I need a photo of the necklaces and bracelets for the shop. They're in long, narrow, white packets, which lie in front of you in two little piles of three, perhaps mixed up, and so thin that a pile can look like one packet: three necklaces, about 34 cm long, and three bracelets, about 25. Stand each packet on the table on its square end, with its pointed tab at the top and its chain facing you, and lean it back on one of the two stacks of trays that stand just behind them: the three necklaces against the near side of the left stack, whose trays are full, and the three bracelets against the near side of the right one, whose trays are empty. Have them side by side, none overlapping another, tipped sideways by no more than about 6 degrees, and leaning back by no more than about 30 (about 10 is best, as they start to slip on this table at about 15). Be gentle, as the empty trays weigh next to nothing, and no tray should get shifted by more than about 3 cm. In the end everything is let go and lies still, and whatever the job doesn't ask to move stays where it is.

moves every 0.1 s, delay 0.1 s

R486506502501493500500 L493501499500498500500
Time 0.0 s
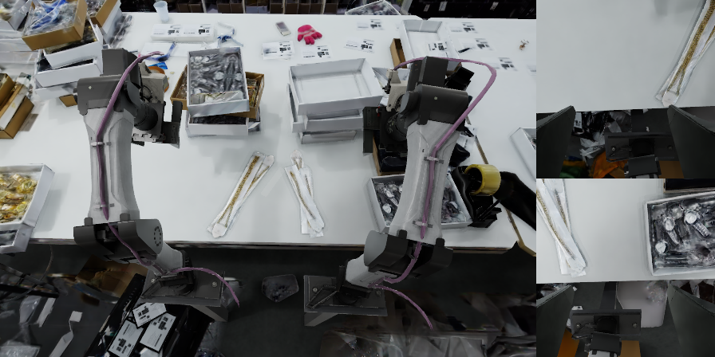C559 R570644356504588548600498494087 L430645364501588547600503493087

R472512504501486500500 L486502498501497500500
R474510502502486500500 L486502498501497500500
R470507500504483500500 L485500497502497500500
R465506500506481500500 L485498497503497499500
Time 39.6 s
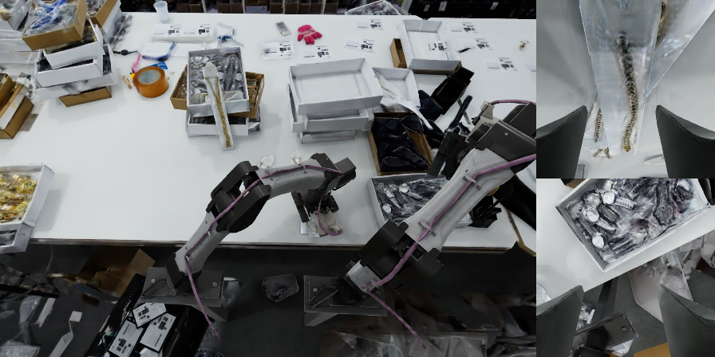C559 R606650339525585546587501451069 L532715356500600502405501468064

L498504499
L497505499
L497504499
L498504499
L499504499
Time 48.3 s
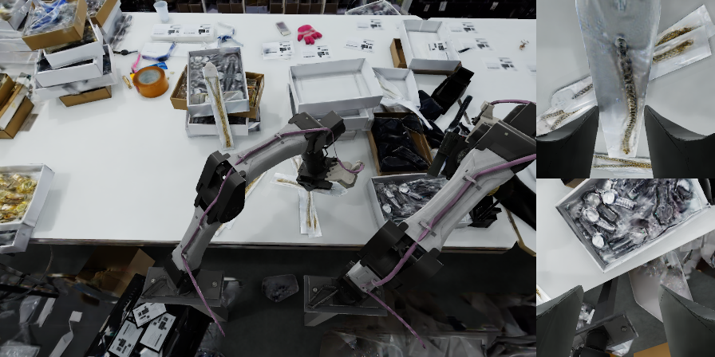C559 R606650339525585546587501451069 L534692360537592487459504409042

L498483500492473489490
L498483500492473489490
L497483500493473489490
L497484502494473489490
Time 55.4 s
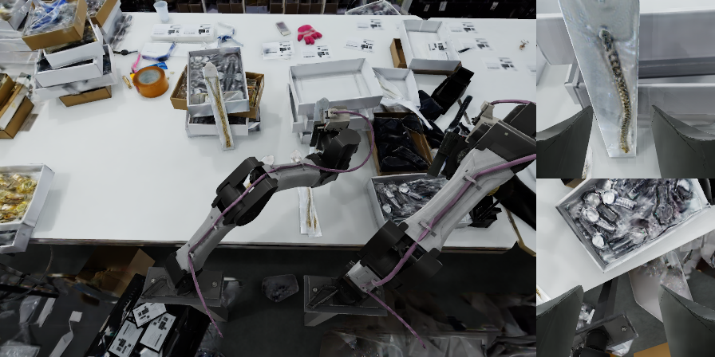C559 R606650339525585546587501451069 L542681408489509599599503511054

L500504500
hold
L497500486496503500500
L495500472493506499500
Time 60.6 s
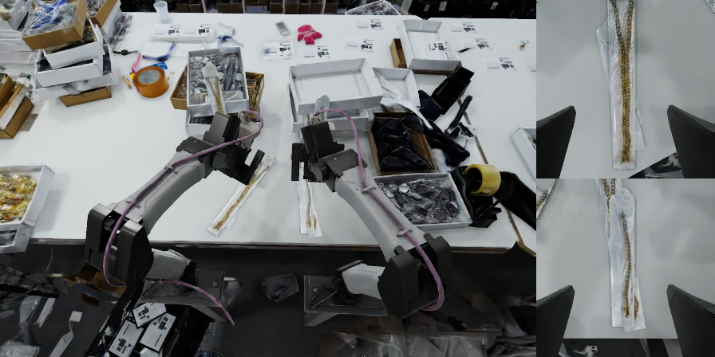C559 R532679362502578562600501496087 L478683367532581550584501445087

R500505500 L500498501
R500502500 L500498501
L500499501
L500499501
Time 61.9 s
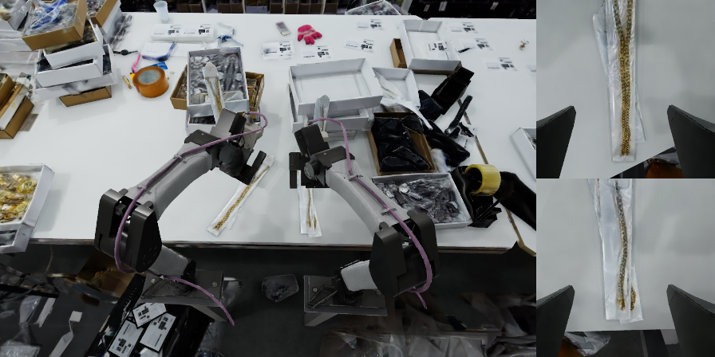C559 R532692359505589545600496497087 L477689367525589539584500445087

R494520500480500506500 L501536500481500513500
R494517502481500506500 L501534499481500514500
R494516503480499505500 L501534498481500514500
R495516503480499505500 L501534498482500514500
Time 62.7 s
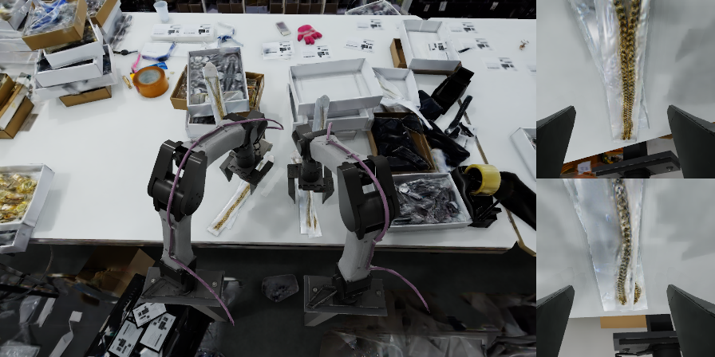C559 R532712356505600499600495497087 L477707368501600502584500445087

R497511504500499504500 L500527494497499503500
R500513498498499503500 L497529489495500505500
R501513496497499502500 L496531486494500505500
R500511497497499502500 L496530486494500505500
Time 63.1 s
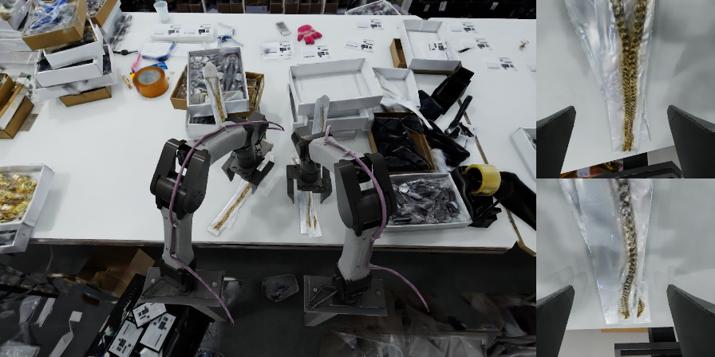C559 R531715358503600501600497497087 L478710370502600504584500445087

R500510498498499503500 L496528486494500505500
R500510498498499503500 L496528486494500505500
R500509497498499502500 L496527486494500505500
R500506498498500502500 L496525485494500505500
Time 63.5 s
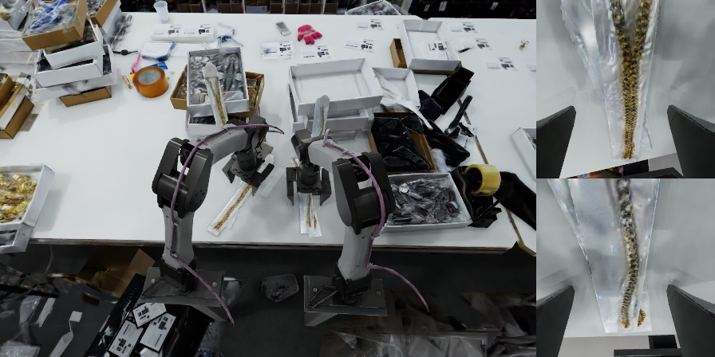C559 R531718358503600501600497498087 L478714370502600504584500445087

R501506497497500502500 L496522486494500504500
R501506497497500502500 L496520486495500504500
R501506497497500502500 L496519486495500504500
R501506497497500502500 L496519486494500504500
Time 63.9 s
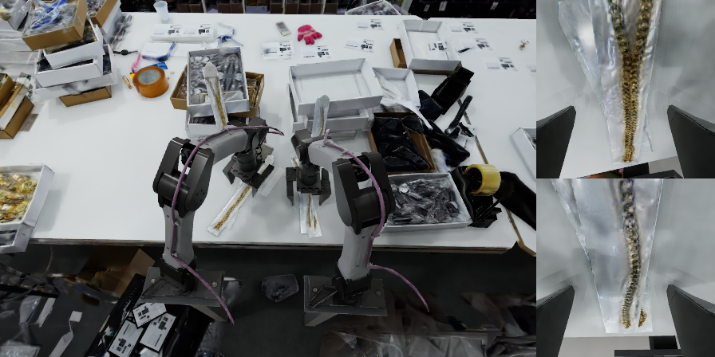C559 R531718358502600501600498498087 L478715370502600504584500445087

R501506497497500502500 L496518486495500504500
R501505497 L497515489496500504500
R501505497 L498509493497500503500
R501505497 L499505497
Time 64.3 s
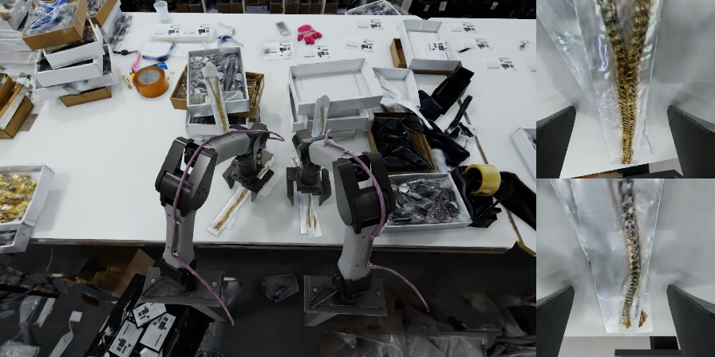C559 R531718358501600501600499497087 L477718367499600500584501445087

R501505497 L500505497
R501496497 L500496497
R501488497 L499488497
R501489498 L500489499
R500490503 L503490505
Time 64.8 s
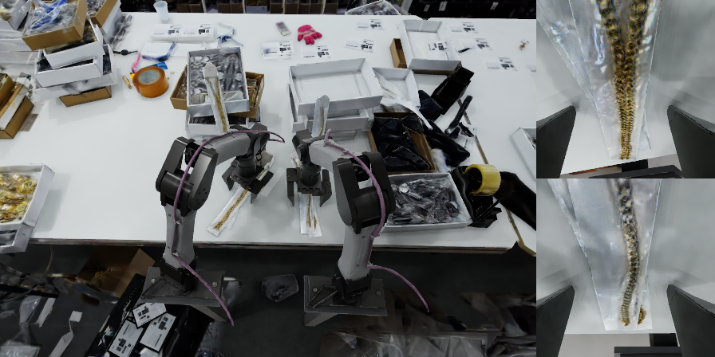C559 R531718356501600498600498497087 L476718365497600497584501445087

R498494507502500501477 L504494508503500498478
R498497507502500501477 L504497508503500498478
R499497505502500501488 L503497507503500498488
R499496505 L503496506
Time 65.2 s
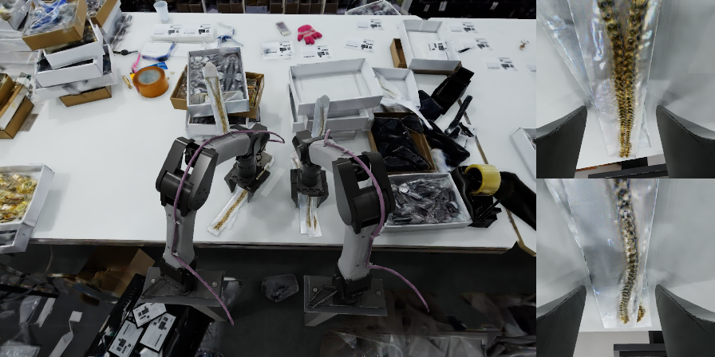C559 R532718356502600497600498497064 L476718365497600497584501445065

R499495505 L502496505
R499495505 L502496504
R499495505 L502496504
R499496505 L502496504
R499496505 L502496504
R499496505 L502496504
R499496504 L502496504
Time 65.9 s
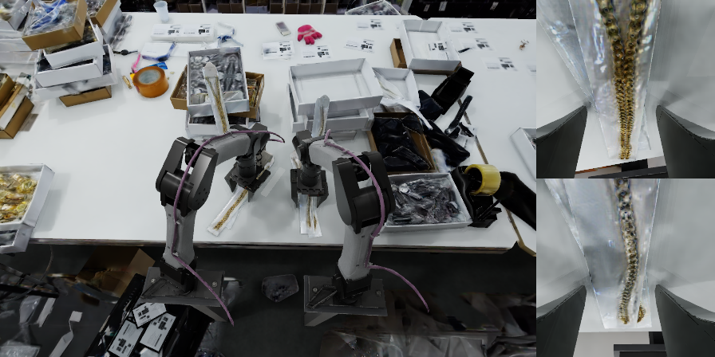C559 R532718356501600497600498497064 L476718365498600498584501445065

R499496504 L502496504
R499496504 L502496503
R499496503 L502496503
R499497502 L501496503
R500497501 L501497503
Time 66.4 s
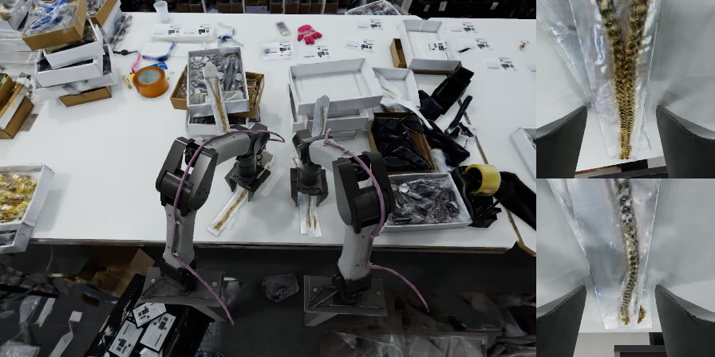C559 R531718357501600498600499497064 L476718365498600498584501445065

R500497501 L501497502
R500498501 L501498501
R500498500
hold
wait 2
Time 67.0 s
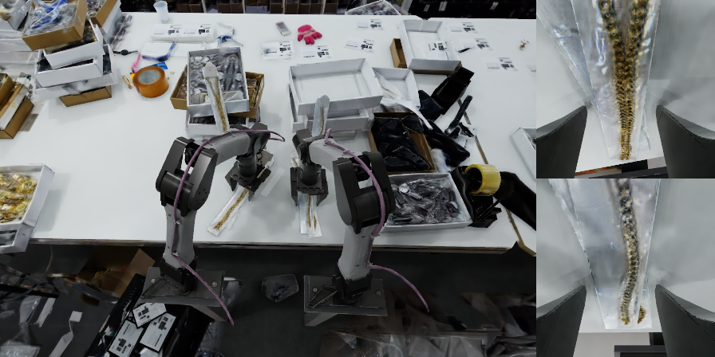C559 R531718357501600499600499497064 L477718366498600499584501445065

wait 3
L500495500
L500491500
L500492500
L500495500
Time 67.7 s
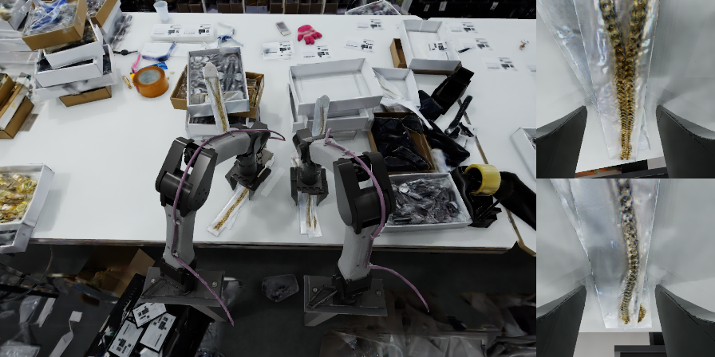C559 R531717357501600499600499497064 L477717367499600500584501445065

L498501498
L498505497
L498504496
L498504496
L498504496
L497504496
L497504496
L498504496
L498504495
L498504496
L498504496
L498504496
L498504496
L498504496
L498503497
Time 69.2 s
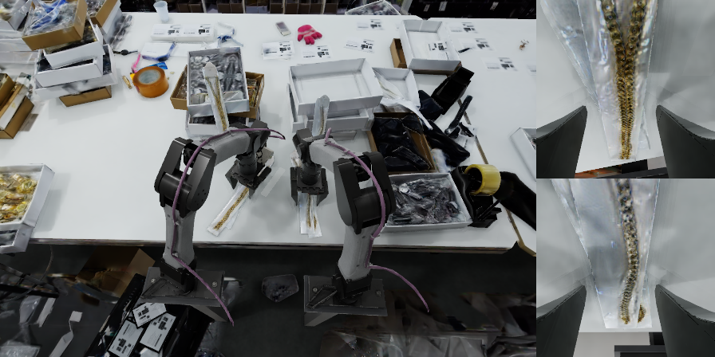C559 R531717357501600499600499497064 L477716367499600501584501445065

L498503498
L499502498
L499502498
L499502499
hold
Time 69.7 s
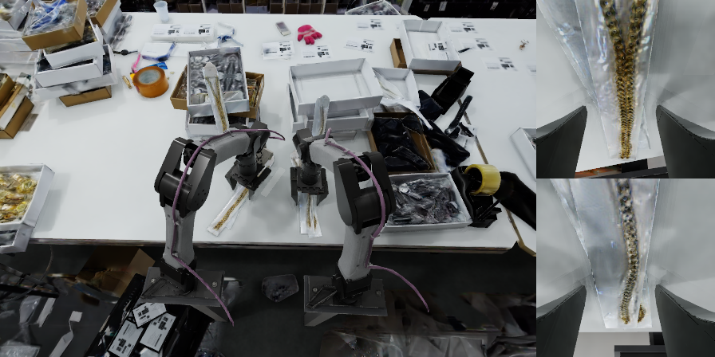C559 R531717357501600499600499497064 L477717366499600500584501445065

hold
hold
L500502500
L500502500
L500502500
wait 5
R500500500500500500464 L500500500500500500463
R500500500500500500464 L500500500500500500463
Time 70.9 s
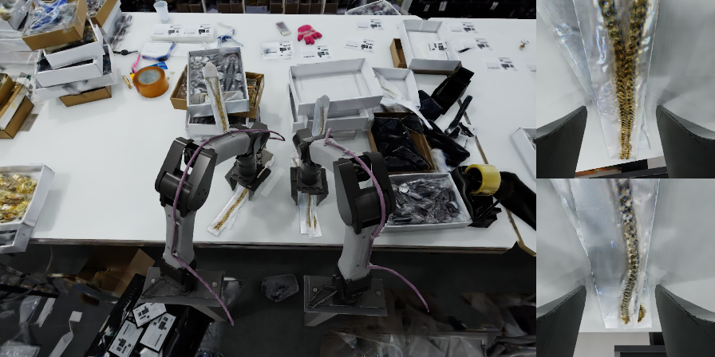C559 R531717357501600499600499497056 L477717366498600499584501445056

R500500500500500500480 L500500500500500500481
R500500500500500500486 L500500500500500500487
R500500500500500500487 L500500500500500500487
R500500500500500500487 L500500500500500500487
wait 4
R500480500 L500480500
R500460500 L500460500
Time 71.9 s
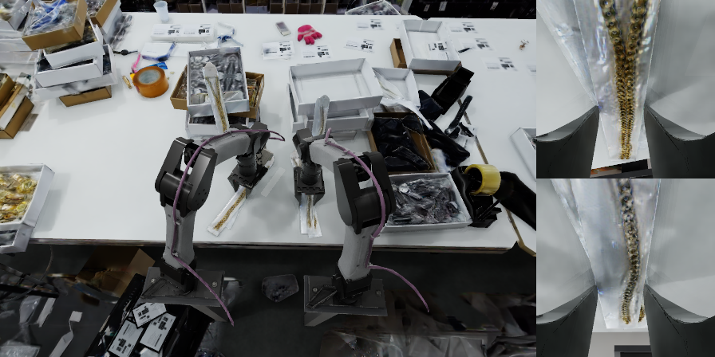C559 R532717357501600498600499497042 L477717366498600499584501445042

R499457507510499501490 L503451505508496496490
R498464514520498502490 L508448516519492489490
R501472509522498500490 L506444515524489487490
R505480502520498498490 L502445510525487486490
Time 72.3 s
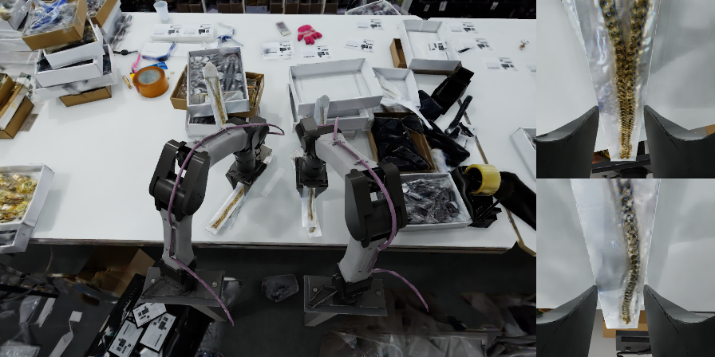C559 R531702359498599511600502498042 L477707365500600503585501447042

R509485500518498497490 L497451507523486488490
R509486502519498496490 L493454507521485489490
R511487504519498496490 L491457509522484490490
R512488504519498496490 L489458511523484490490
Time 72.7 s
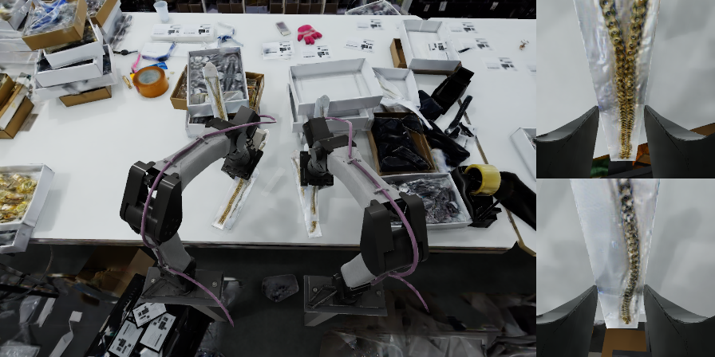C559 R533694361497593536600504499042 L477694367512596527590501457042

R514490506519498496490 L486459511523484491490
R516492507519498496490 L484460512523484491490
R517493509518498496490 L483462513523484492490
R520495510518499496490 L481463513523484493490
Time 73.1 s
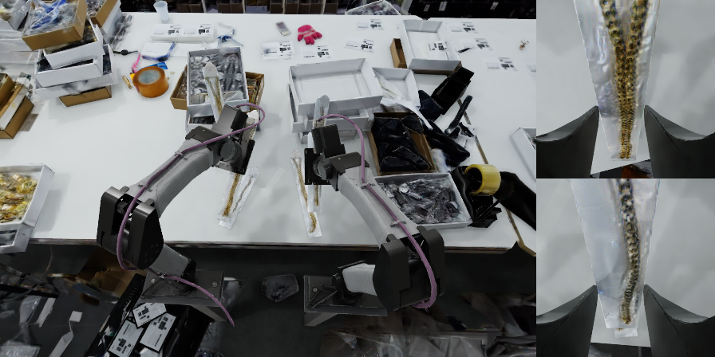C559 R536687364495580560600504503042 L475684371516585551595501469042

R522496512518499496490 L479465514524484494490
R522498512517499497490 L477466515524484494490
R521500514517498498490 L474468517524484495490
R519502515516497498490 L473469518523484496490
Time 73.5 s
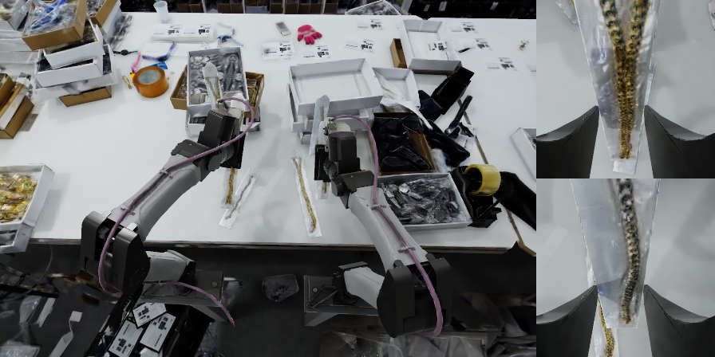C559 R543681370497561579600502503042 L471676376513568572598500482042

R518504516516496499490 L472472519523484497490
R518505518516496499490 L471473519524484497490
R517507521515495500490 L468476521524484498490
R516510523515494500490 L466477522523484499490
